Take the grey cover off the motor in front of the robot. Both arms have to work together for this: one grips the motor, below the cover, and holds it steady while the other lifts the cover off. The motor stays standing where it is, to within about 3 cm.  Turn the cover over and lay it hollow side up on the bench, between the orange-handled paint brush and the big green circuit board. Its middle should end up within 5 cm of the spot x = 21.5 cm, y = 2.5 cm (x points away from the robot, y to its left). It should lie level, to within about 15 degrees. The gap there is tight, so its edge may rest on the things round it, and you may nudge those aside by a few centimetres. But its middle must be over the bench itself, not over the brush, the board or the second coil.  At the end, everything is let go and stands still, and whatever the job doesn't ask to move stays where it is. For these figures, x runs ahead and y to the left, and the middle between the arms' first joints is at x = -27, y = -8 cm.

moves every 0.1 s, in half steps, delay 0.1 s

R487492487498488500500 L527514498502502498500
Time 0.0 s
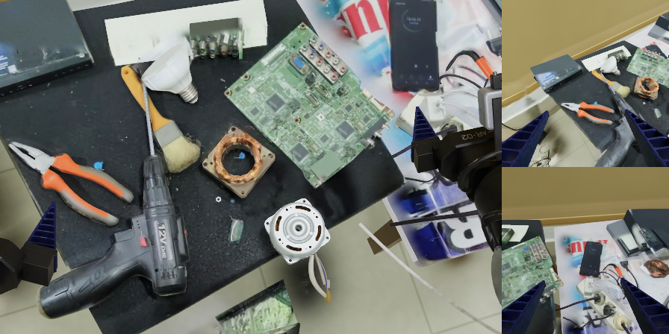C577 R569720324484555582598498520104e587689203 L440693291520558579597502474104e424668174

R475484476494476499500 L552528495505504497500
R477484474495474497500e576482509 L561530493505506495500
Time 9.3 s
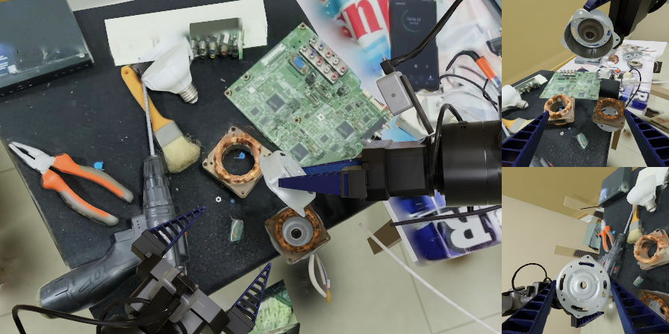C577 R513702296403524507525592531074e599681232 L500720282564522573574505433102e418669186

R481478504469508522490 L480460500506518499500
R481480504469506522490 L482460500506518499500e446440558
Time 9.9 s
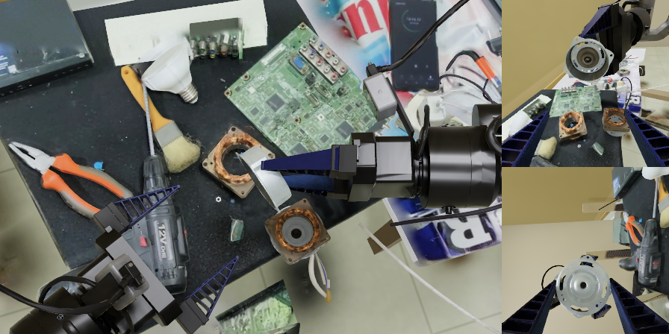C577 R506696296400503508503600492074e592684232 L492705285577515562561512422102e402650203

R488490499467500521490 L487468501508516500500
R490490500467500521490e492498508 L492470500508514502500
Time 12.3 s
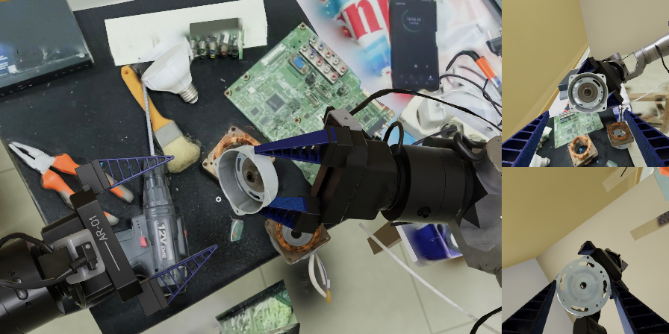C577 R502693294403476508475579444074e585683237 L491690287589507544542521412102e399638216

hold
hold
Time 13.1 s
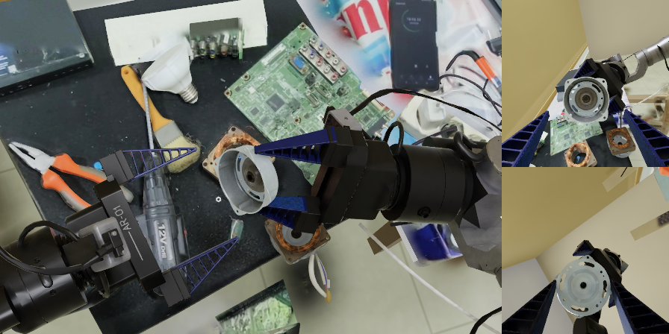C577 R502693294403476508475579444074e585683237 L497691289590507544542520411102e401642218

L526500510
L521502509500502500500
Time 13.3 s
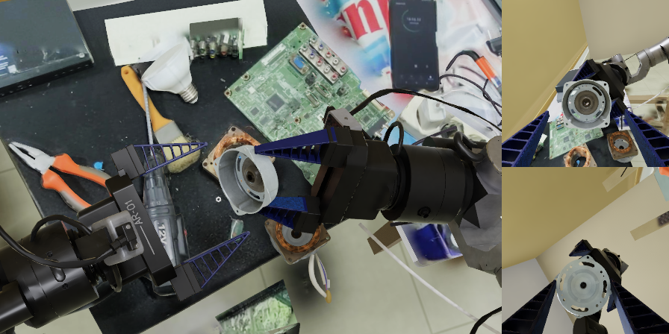C577 R502693294403476508475579444074e585683237 L500691291590507544542520411102e402643220

L517502506
L511502507
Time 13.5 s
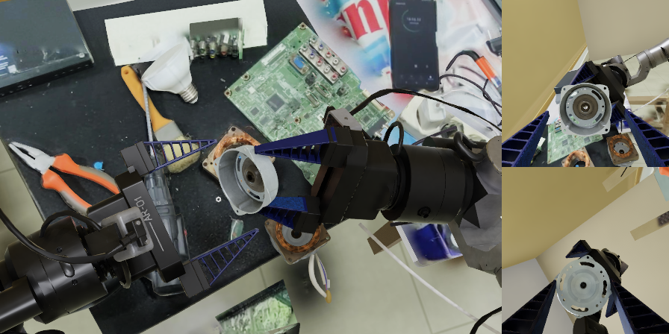C577 R502693294403476508475579444074e585683237 L502691292590507543541520411102e403645221

L507502504
L507502504
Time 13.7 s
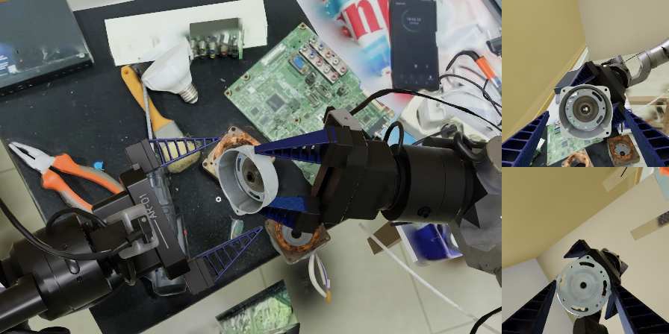C577 R502693294403476508475579444074e585683237 L503692292590507543541520411102e403645221

L507502506
L507502506
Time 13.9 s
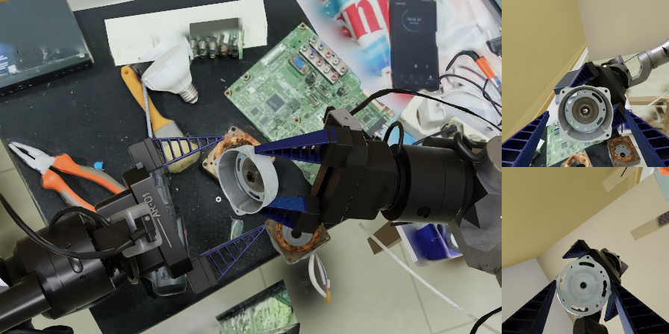C577 R502693294403476508475579444074e585683237 L504692292590507543541520411102e403646222

L509502504
L507502504
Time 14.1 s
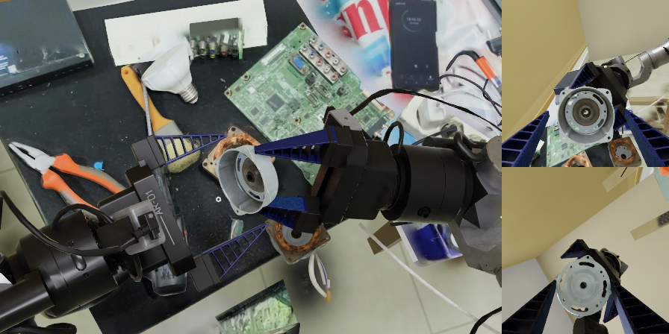C577 R502693294403476508475579444074e585683237 L504692293590507543541520411102e403646222

L503500503500502500460
L500500500500502500460
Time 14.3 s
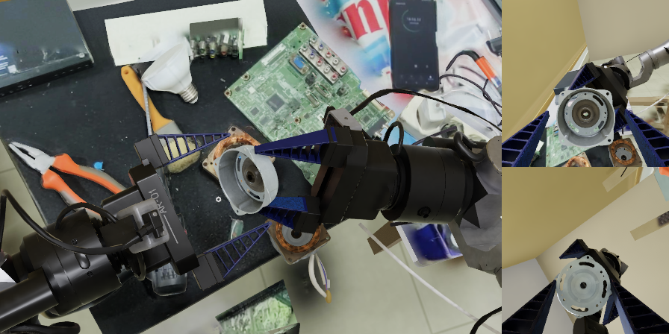C577 R502693294403476508475579444074e585683237 L505692293590507543541520411095e404647223

L500500500500500500460
L500502500500500500460
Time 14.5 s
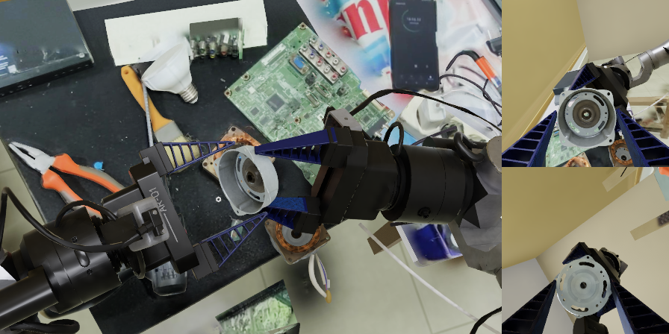C577 R502693294403476508475579444074e585683237 L505692293590507542540520411081e404647223

L500500500500500500460
L500500500500500500460
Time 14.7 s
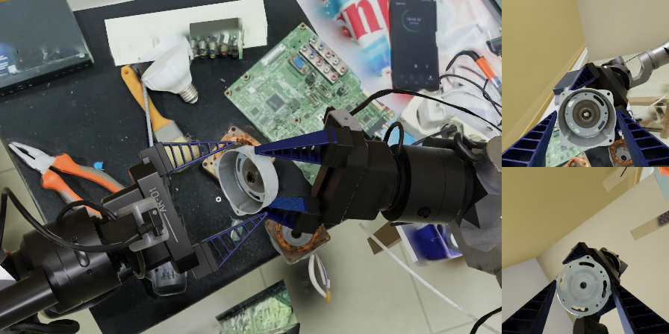C577 R502693294403476508475579444074e585683237 L505692293590507542540520411081e404647223

hold
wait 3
R500500500500500500531
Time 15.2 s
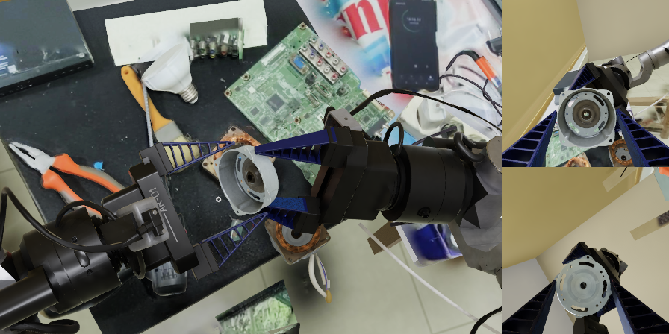C577 R502693294403476508475579444074e585683237 L505692293590507542540520411081e404647223

R500500500500500500531
R500500500500500500525
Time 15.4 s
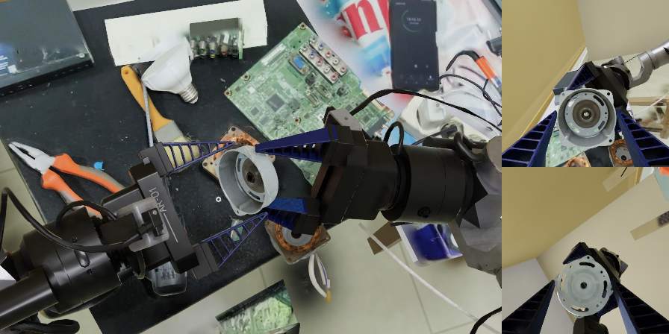C577 R503693294403475508475579444097e585683237 L505692293590507542540520411081e404647223

R500502500500500500506
hold
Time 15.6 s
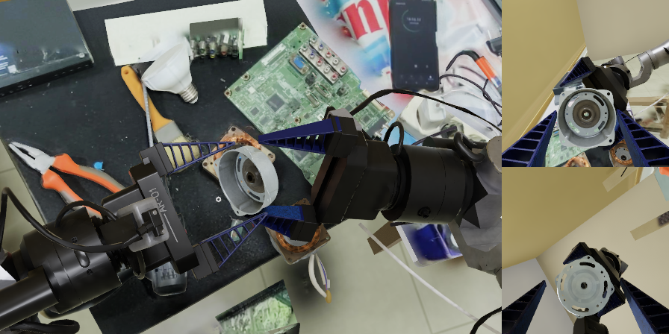C577 R502693294403475508475579444103e585683237 L505692293590507542540520411081e404647223

hold
hold
